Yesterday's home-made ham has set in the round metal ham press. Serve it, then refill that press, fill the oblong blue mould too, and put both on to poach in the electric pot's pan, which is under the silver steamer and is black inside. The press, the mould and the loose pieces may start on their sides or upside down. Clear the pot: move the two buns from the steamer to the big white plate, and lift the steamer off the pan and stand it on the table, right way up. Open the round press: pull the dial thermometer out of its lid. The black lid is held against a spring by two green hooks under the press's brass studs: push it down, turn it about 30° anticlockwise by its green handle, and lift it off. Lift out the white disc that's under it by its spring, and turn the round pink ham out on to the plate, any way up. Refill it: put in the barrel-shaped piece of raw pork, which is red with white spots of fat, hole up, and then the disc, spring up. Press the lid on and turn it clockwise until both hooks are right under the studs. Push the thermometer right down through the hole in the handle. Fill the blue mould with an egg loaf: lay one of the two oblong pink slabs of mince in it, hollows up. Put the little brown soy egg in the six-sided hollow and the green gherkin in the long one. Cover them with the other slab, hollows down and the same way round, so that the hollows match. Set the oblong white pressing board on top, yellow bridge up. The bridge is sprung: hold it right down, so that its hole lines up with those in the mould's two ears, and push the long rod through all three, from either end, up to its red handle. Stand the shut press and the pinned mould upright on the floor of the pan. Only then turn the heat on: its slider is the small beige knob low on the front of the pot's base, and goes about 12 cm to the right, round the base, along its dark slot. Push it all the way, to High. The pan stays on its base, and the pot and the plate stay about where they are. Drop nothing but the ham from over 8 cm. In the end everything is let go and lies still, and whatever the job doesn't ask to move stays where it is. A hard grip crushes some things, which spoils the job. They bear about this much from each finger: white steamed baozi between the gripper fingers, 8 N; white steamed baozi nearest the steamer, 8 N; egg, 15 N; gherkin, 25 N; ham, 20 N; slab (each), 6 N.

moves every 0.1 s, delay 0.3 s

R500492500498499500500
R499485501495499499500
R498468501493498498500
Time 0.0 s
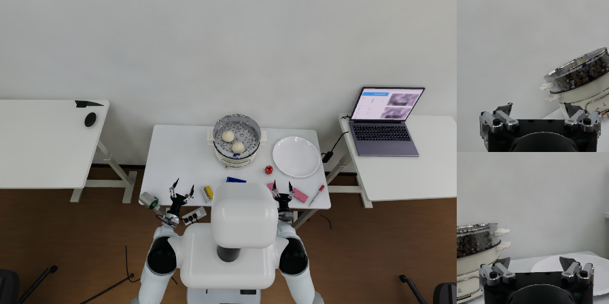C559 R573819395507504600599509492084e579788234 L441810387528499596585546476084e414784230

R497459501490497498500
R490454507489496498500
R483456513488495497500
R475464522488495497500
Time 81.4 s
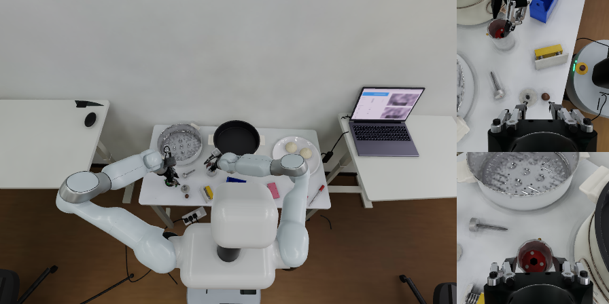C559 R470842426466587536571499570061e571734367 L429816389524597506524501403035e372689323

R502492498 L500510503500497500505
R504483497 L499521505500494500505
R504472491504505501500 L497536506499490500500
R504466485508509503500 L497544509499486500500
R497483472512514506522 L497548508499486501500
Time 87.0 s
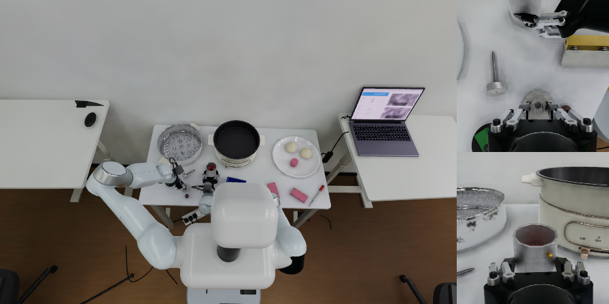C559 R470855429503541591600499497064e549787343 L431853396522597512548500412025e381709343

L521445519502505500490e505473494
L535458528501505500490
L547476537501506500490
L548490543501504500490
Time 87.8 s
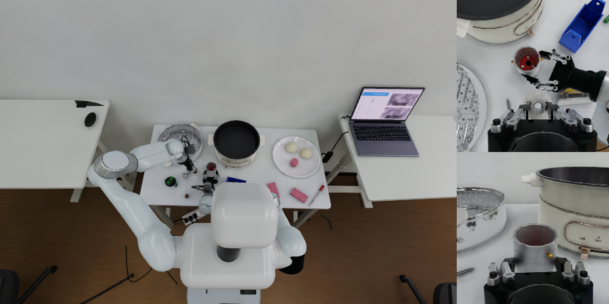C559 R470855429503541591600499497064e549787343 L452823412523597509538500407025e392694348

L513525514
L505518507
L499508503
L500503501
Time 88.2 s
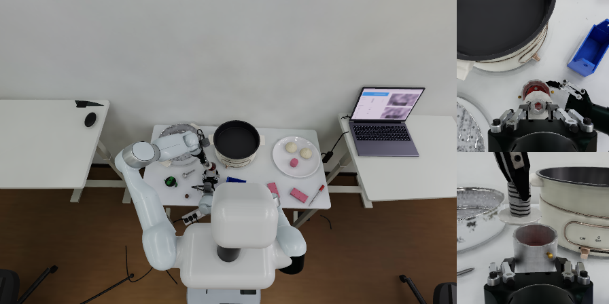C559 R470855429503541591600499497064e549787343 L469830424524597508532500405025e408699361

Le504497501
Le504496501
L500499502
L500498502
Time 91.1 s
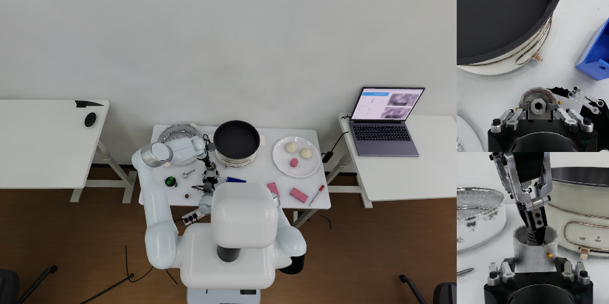C559 R470855429503541591600499497064e549787343 L472844426521597507532500405025e419709367

hold
hold
L500492500
L500484500
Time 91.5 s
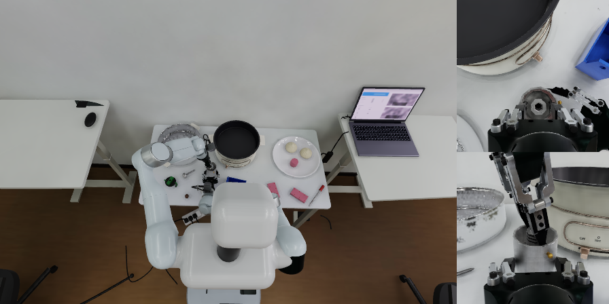C559 R470855429503541591600499497064e549787343 L472845426521597507532500405035e418708367

L497471499501499500500
L494463497501498499500
L473471488502492497505
L453484479503486496505
L441497469502484495500
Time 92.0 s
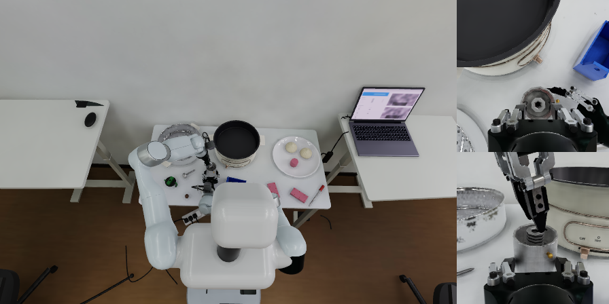C559 R470855429503541591600499497064e549787343 L471837426521597508533501405035e415704364

L446499468503485494500
L446499470503485495500
L447499470503485495500
L447500472504485494500
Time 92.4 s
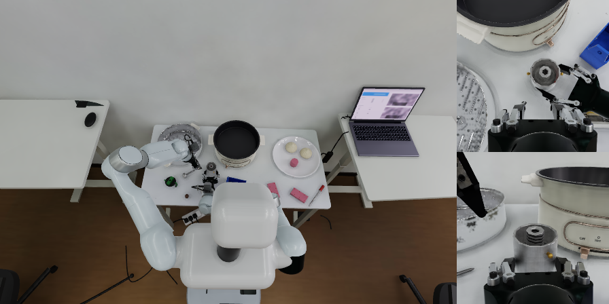C559 R470855429503541591600499497064e549787343 L452831419525595518550503414040e395697352

L446502471503484494500e452516439
L446508472503484494500e457523437
L447511474504484494500
L454520478503485495500
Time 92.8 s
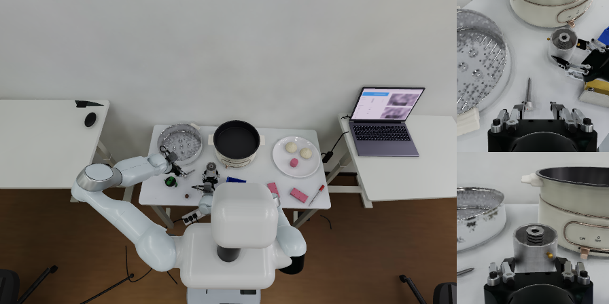C559 R470855429503541591600499497064e549787343 L428830409526592530569504427040e375699332

L462525483503487495500
L480523492501493498500e495516490
L494520499e501509508
L504507505
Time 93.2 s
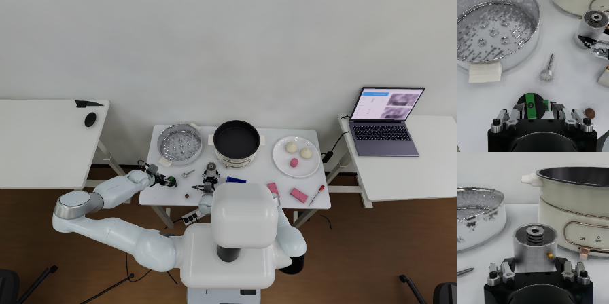C559 R470855429503541591600499497064e549787343 L408836401526588541583501444040e362708312

L501503501
hold
hold
hold
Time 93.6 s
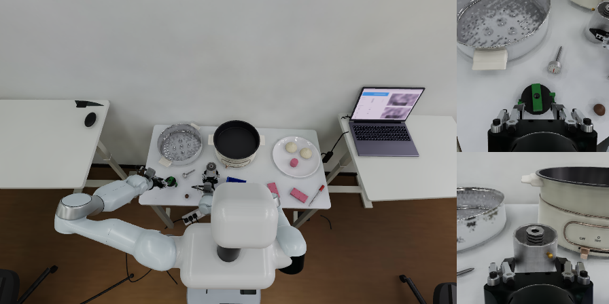C559 R470855429503541591600499497064e549787343 L405842400525587542585501448040e361712312

hold
L502507504501498499500
L504514508501496499500
L506524510499496500500
L508528514499497501500
L506524510
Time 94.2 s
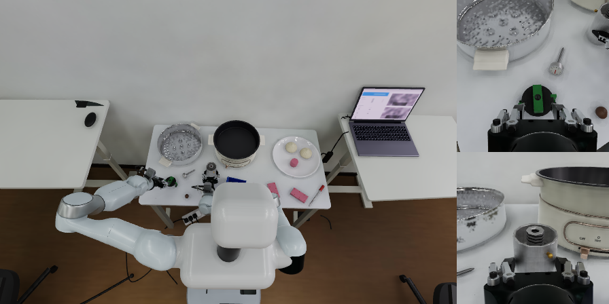C559 R470855429503541591600499497064e549787343 L405844401525587543587500450040e362713314

L504517506
L500509503500500500460e501508504
L501503501500500500460e499505499
L499501499500499500473
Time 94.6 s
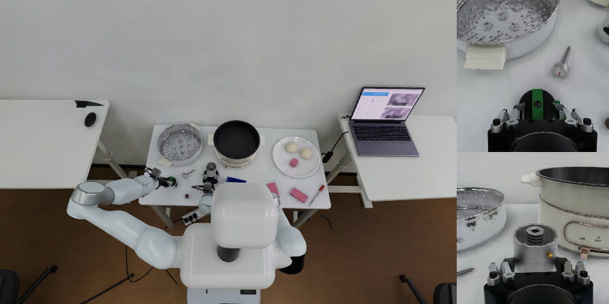C559 R470855429503541591600499497064e549787343 L408853406523587544588501453040e366716325

L500501499499500500482
L500501498499500500482
L500501498500500500482
hold
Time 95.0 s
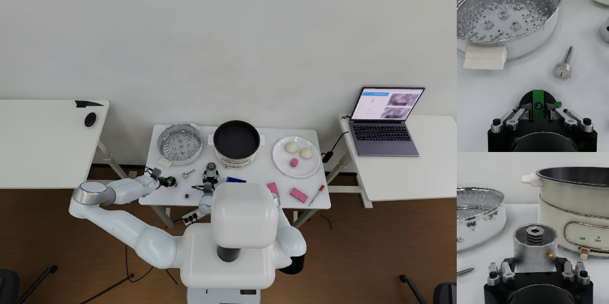C559 R470855429503541591600499497064e549787343 L408854407522587544588501453018e367717326

hold
hold
hold
L500492499
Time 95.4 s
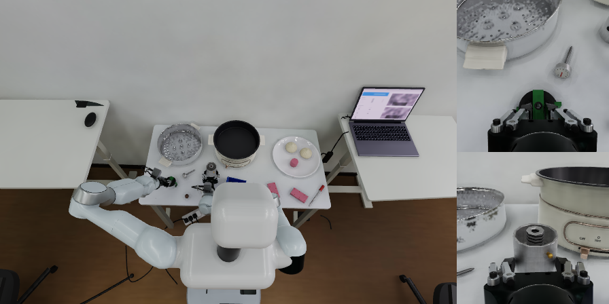C559 R470855429503541591600499497064e549787343 L408854407523587544588501453018e366717325

L500483499
L505465504
L510452507
L524442511502502499490
L534438513502503499490e493491479
L548443516502504499490e499493495
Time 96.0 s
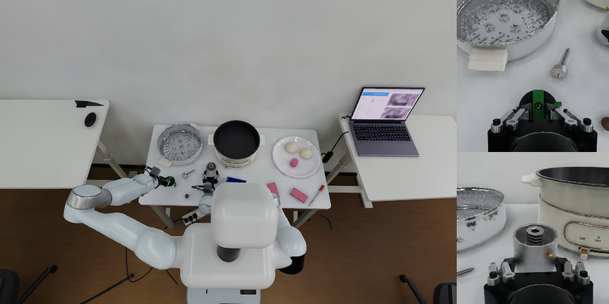C559 R470855429503541591600499497064e549787343 L409844405522588543588500453018e364714320

L555451519502503499490
L564469518501504499490
L567483519502504499490
L569498517501504500490
